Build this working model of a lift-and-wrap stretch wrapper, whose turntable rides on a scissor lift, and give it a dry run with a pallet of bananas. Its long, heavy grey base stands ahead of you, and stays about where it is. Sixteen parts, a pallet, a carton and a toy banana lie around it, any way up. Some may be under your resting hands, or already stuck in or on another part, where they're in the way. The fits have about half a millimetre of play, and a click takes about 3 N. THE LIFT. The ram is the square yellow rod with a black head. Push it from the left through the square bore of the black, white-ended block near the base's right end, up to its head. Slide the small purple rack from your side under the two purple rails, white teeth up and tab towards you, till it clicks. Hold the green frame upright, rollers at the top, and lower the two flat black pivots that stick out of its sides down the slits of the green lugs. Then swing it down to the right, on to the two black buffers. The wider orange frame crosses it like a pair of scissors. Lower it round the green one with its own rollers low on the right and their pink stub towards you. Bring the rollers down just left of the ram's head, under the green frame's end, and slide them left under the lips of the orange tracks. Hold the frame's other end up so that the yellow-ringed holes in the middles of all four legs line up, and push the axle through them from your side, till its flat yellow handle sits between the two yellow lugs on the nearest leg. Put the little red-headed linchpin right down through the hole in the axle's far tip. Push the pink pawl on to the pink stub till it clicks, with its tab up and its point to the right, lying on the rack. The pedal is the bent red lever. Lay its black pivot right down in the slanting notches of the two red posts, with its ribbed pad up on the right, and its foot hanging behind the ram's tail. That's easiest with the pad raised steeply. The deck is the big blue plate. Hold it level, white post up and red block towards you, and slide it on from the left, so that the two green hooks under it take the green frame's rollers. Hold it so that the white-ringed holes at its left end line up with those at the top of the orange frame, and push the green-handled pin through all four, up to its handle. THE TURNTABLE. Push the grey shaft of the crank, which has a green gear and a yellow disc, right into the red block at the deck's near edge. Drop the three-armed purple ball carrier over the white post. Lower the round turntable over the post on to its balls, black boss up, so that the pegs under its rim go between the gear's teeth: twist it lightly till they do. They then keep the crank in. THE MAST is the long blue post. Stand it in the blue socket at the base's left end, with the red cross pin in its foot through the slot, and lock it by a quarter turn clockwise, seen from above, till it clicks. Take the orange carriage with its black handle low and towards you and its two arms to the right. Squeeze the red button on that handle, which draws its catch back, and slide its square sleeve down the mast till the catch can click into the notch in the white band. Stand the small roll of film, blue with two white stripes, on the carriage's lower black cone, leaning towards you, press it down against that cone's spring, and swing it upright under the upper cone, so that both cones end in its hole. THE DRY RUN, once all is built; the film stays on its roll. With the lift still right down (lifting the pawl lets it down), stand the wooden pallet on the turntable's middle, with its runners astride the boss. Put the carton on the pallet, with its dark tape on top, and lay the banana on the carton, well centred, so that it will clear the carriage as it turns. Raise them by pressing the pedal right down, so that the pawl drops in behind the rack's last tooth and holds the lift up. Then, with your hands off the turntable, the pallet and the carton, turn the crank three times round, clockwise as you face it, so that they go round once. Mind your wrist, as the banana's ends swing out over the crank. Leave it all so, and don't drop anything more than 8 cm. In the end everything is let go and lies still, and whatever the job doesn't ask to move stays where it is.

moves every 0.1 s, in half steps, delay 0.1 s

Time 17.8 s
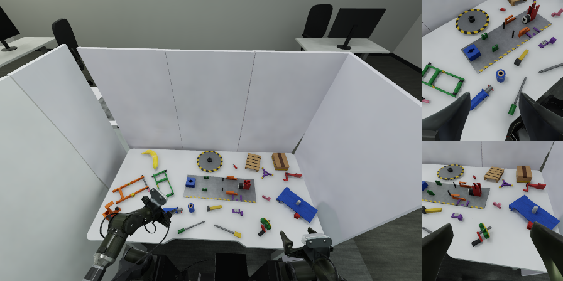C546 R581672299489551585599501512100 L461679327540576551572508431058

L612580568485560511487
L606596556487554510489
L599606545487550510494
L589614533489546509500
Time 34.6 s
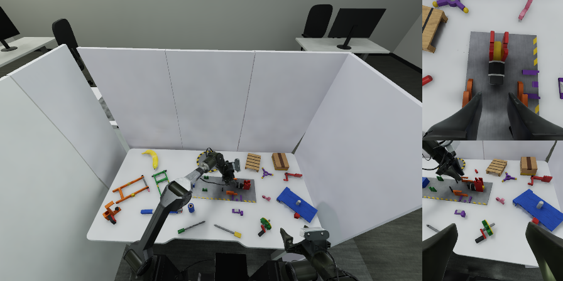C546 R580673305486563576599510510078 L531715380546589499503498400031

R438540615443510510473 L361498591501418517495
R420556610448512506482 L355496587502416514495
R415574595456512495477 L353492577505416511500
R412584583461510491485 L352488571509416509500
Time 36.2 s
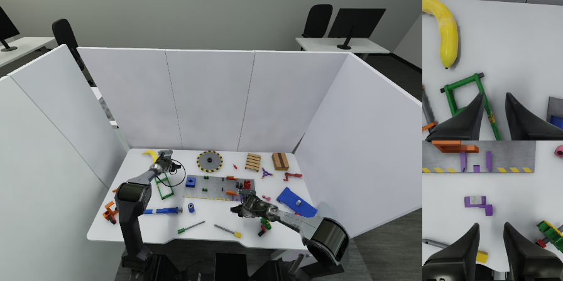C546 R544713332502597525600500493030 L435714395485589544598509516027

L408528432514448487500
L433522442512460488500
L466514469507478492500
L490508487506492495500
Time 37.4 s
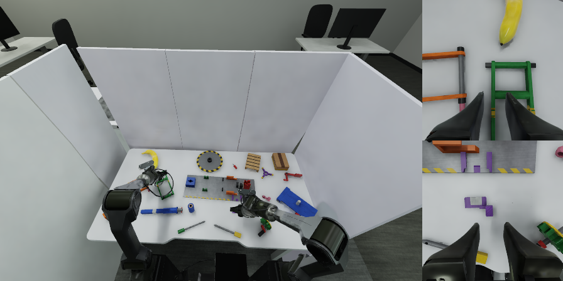C546 R543713332502597525600500493030 L419717383477586545589499546027

R500522509
R498540516
R498542516
R504540514
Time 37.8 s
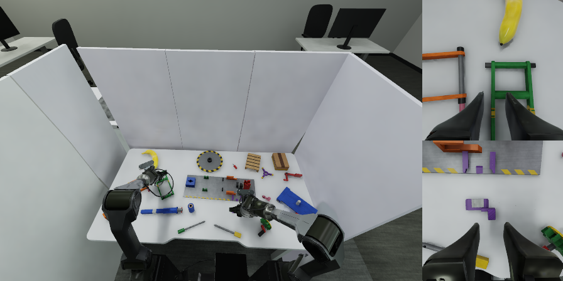C546 R542716333501597525600500496030 L419718383477586545589499546027

R507538510
R508536507
R508530503
R510524502
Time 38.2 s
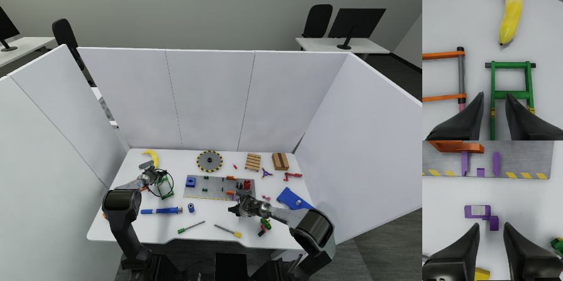C546 R542722336501597526600500496030 L419718383477586545589499546027

R509522500
R509522500
R511522500
R511522500
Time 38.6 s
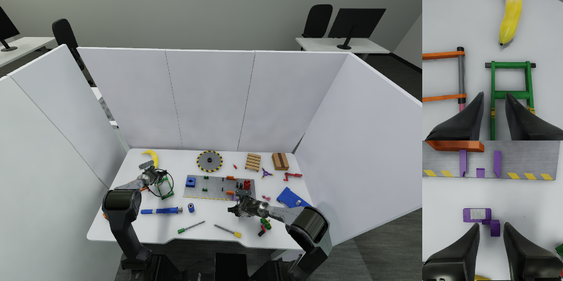C546 R542725337501597526600500496030 L419718383477586545589499546027

R513516499
R510510498
R511506495499502498476
R511504495499502498476
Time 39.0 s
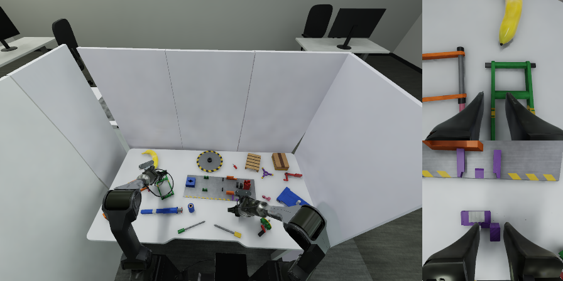C546 R542726337501597526600500496024 L419718383477586545589499546027

R511504495499504498489
R508504494497504499494
R508504494497504499494
R508504494497502499494
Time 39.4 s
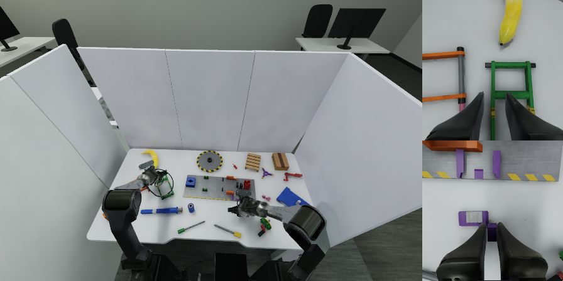C546 R542726337501596526600500496013 L419718383477586545589499546027

R508504494
R506504495
R506504495
R505502496
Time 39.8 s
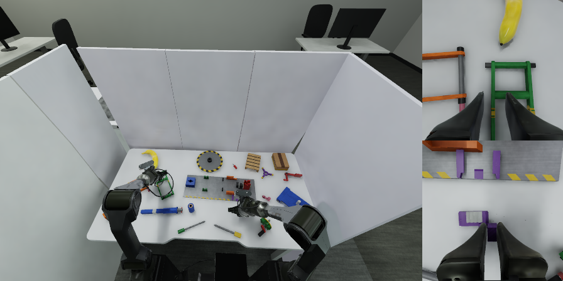C546 R542726337500596527600501496013 L419718383477586545589499546027

R505502496
R503502497
R503502497
R504502498
R504480498
R505458498
R507442521500502500490
R500430548504502505490
R494450564508502507490
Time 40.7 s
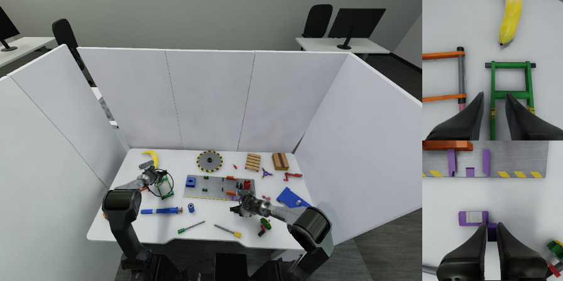C546 R545723337503597523600499493013 L419718383477586545589499546027

R492472561508502507490
R492488552508500507490
R493496543507500506490
R490500531506498504490
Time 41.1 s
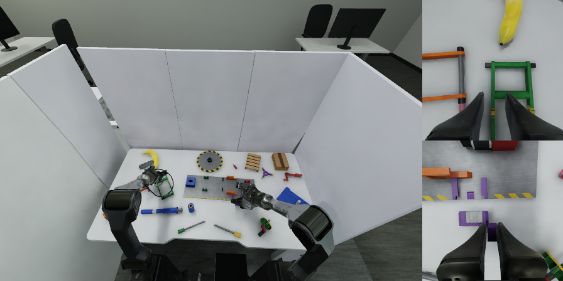C546 R546720344502597524600500491013 L419718383477586545589499546027

R483502525507498506490
R481502522507496506490
R483504521507498506490
R485506520507498506490
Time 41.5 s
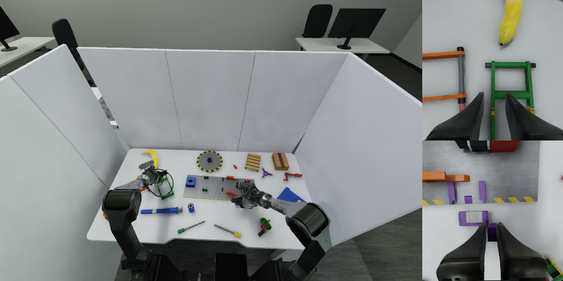C546 R547722346502597524600501490013 L419718383477586545589499546027

R486504517506498504490
R488498516506496504490
R489494514507496501490
R489492514507496501490
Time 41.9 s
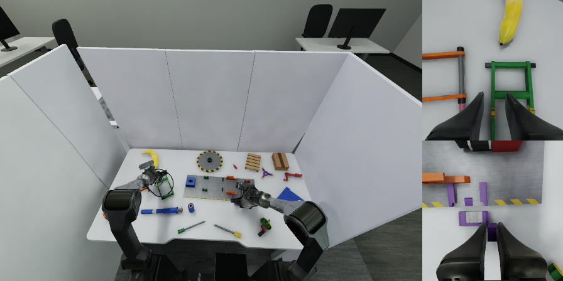C546 R546724346501597524599502490013 L419718383477586545589499546027

R489492514505496502490
R486492513506496504490
R488492512506496504490
R489492509
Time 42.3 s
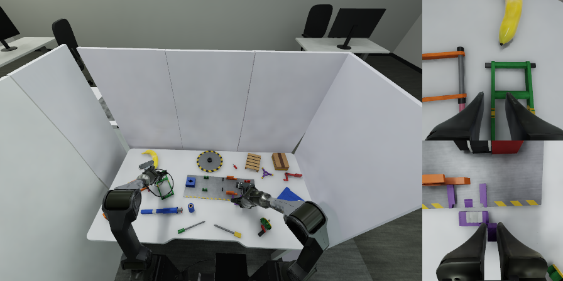C546 R546724347501597526599502490013 L419718383477586545589499546027

R493494508
R495494504
R495496504
hold
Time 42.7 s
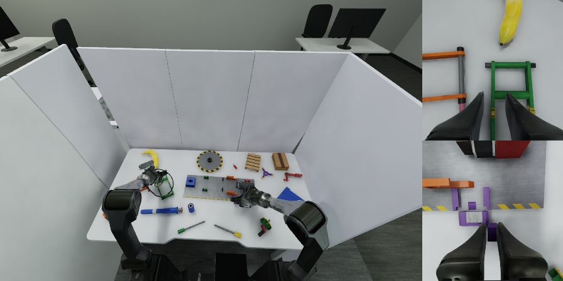C546 R545724348500596527600503491013 L419718383477586545589499546027

hold
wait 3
R497500499
R493502499
R495502498
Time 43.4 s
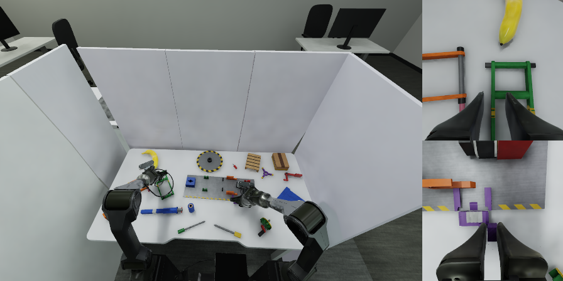C546 R545723348499596527600503491013 L419718383477586545589499546027

R497502499
hold
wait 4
R503508501
R503512503
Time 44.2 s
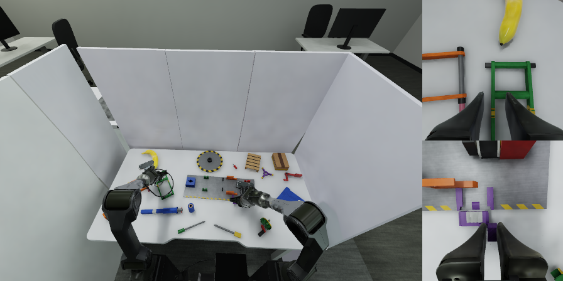C546 R544723348499596528600503492013 L419718383477586545589499546027

R502514505
R502514505
R503510503
R503506503
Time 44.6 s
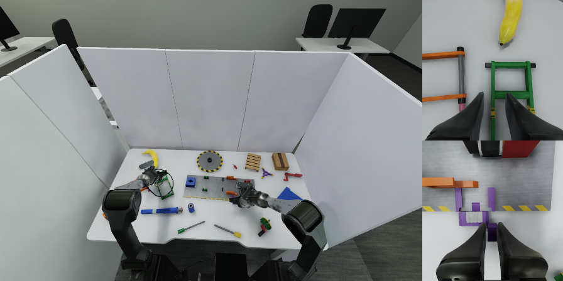C546 R544725348499596527600503492013 L419718383477586545589499546027

R504504509
R505504515
R505504515
R500500500500500500490
R500500500
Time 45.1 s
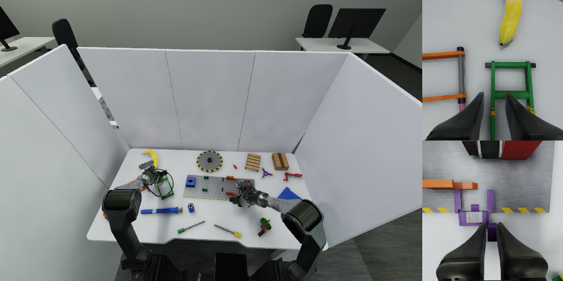C546 R544725349500596527600502493013 L419718383477586545589499546027

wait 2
R504500498498504501490
R505498498495506504490
R504498498495506504490
R504498498497504503490
R504498498
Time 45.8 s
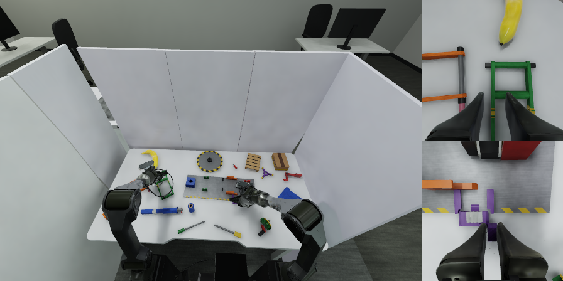C546 R544725349499596526600503492013 L419718383477586545589499546027

R503498497
R504502498
R504504500
R503504501
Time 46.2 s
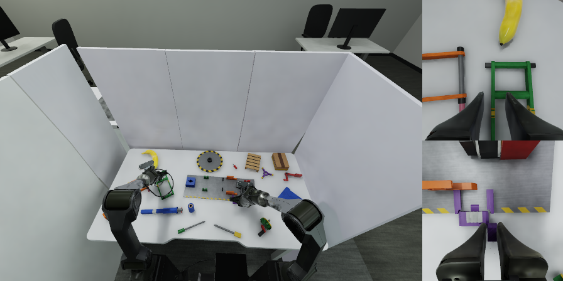C546 R544725349498596526600504492013 L419718383477586545589499546027

R502504499
R504504505
R505504511
R504504514
R502504514
R503504516
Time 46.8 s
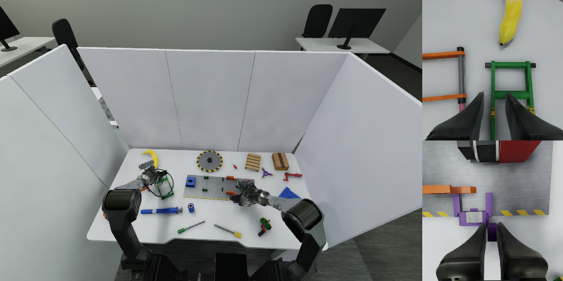C546 R545725350498596526600504491013 L419718383477586545589499546027

R501504517
R503504521
R502504525
R502504525
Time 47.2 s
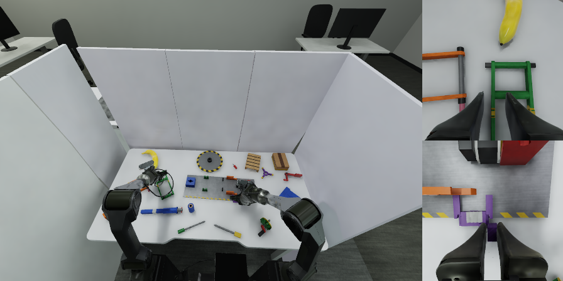C546 R545725351499597525600503493013 L419718383477586545589499546027

R500500500500500500490
R500500500
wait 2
R501502502503504501490
R499504503505506502490
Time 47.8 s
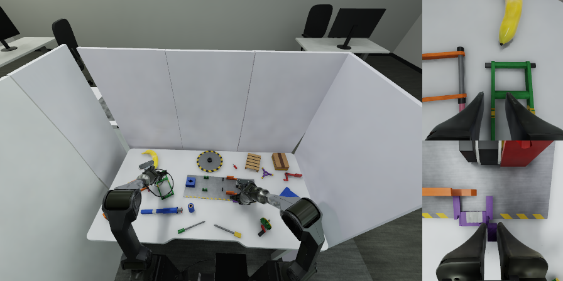C546 R545725351499597524600502494013 L419718383477586545589499546027

R499504503505506502490
R499502503
R497502503
R495502504
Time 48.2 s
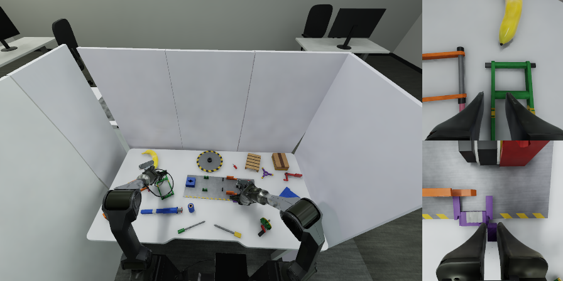C546 R545725351500597526600502492013 L419718383477586545589499546027

R495502504
R495502504
R498502505
R502502505
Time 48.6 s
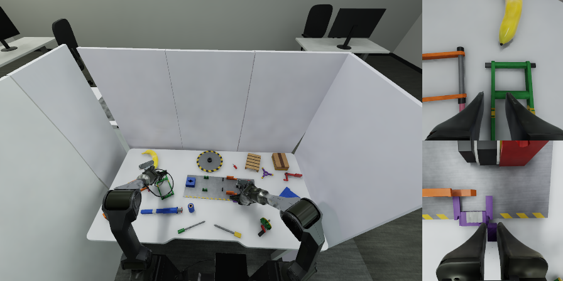C546 R545725351500597526600502492013 L419718383477586545589499546027

R502502505
R504502505
R502502504
R499502503
R497502503
R497502503
R497502503
R495502504
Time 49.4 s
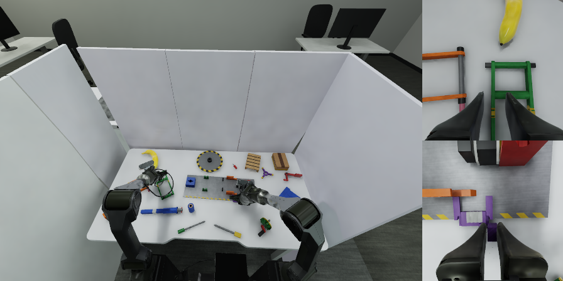C546 R545725351500597526600503491013 L419718383477586545589499546027

R500502504
R502502505
R502502505
R502502505
R502502505
R502502505
R502502505
R502502505
R502502505
R502502504
R502502504
R502502505
R503502512
R503500516
R503500521
R504500524
R504500529
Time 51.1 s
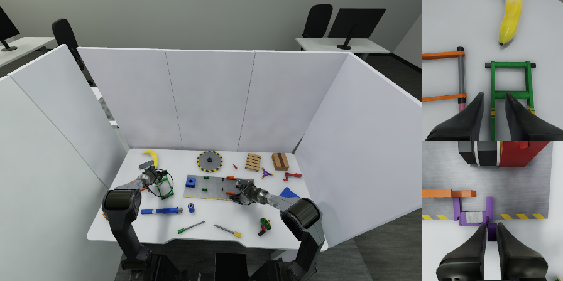C546 R545725352500597526600502492013 L419718383477586545589499546027

R504500529
R503500531
R503500531
R500500500500500500490
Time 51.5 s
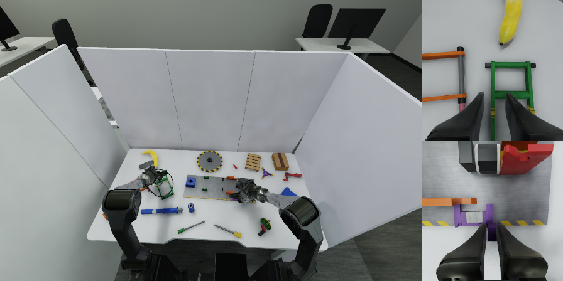C546 R545725354500597526600503492013 L419718383477586545589499546027

R500500500
hold
R499498498
R501496497
R501494497
R500494496
R500494496
R501494502
R501494508
R501492513
R503492516
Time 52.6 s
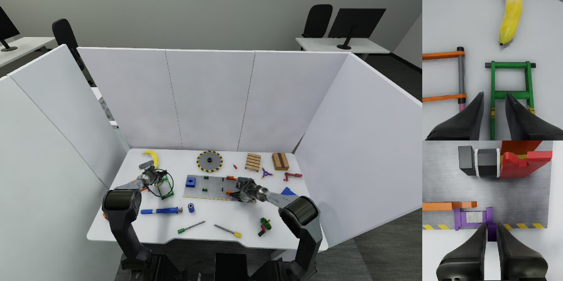C546 R545725355500597526600503492013 L419718383477586545589499546027

R503492516
R501492513
R501494508
R501492506
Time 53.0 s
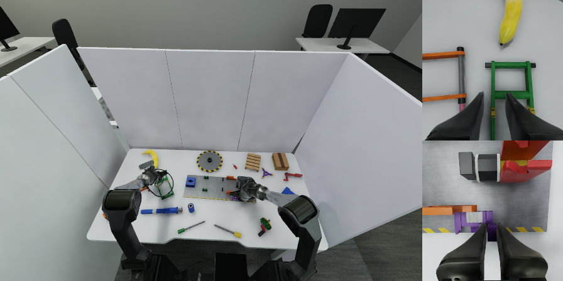C546 R545725357500597526600502492013 L419718383477586545589499546027

R502492505
R502492505
R501494506
R502494504
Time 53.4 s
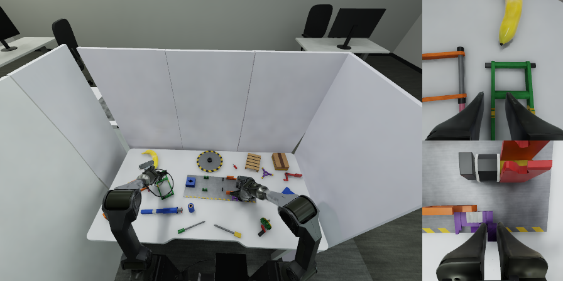C546 R545725357500597525600502492013 L419718383477586545589499546027

R502494504
R500494504
R502496504
R502496504
R502496504
R502496504
R502496504
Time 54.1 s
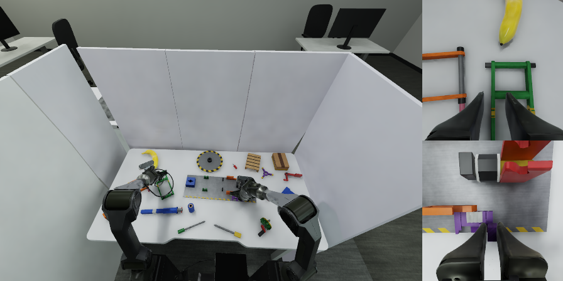C546 R545725357500597525600502492013 L419718383477586545589499546027

R501496502502500499514
R501496502502500499510
R501498502500500500507
R498506490
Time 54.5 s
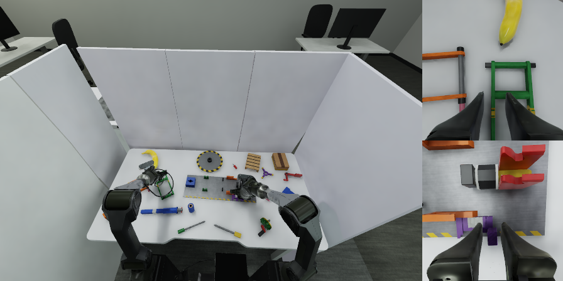C546 R546723359499596527599504490023 L419718383477586545589499546027

R497510484
R497510484
R499486478
R497462473
R498446470
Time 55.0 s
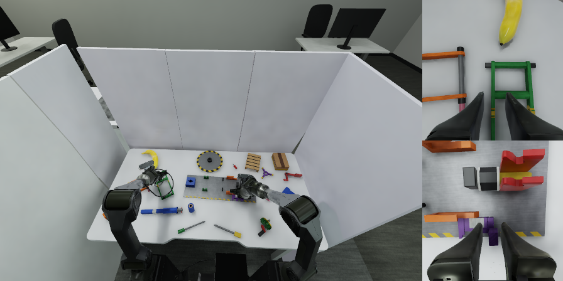C546 R545721358499596528600504491023 L419718383477586545589499546027

R499440472
R498460481
R498478490
R498492495
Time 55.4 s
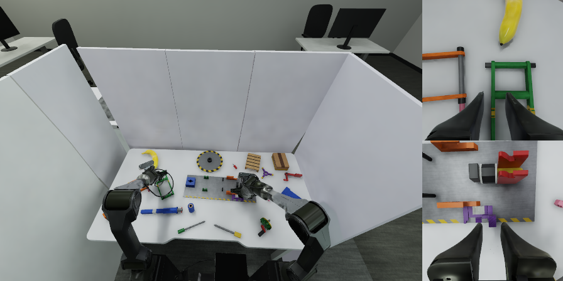C546 R546714355500596526600503491023 L419718383477586545589499546027

R497496497
R497496497
R497496497
R497496499
R497496499
hold
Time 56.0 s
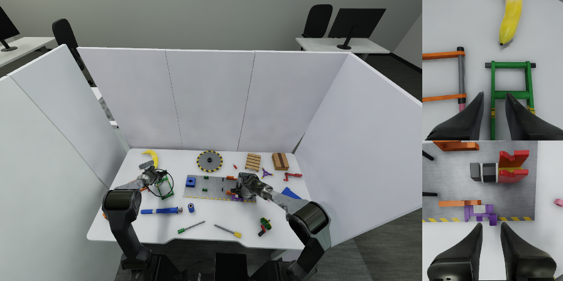C546 R545714355499596526600503491023 L419718383477586545589499546027

hold
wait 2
L491520510
L487538519498500501500
L486538524
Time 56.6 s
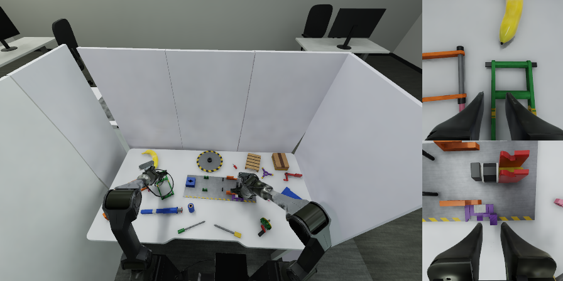C546 R545713355499596526600503491023 L418720383477587544589500546027

L488530527
L488522527
L490518526
L490516522
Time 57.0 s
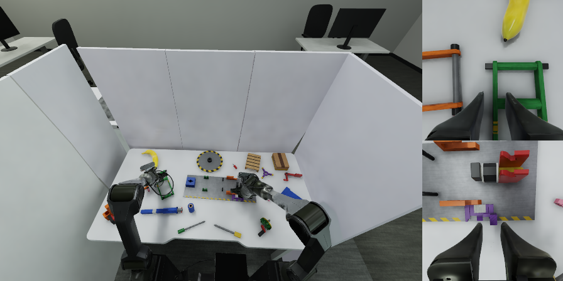C546 R545713355499596526600503491023 L416727386477587543589501546027

L491512519
L493510518
L493508518
L493508518
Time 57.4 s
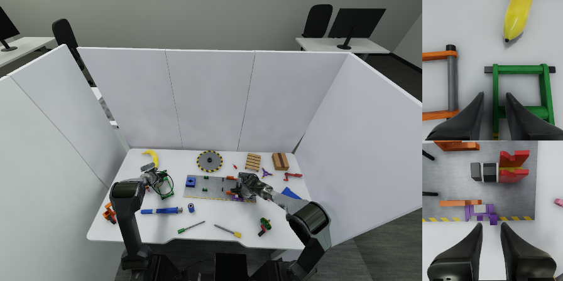C546 R545713355499596526600503491023 L416730387477587543589501546027

L492506517
L493502514
L496498511
L498496510503498501474
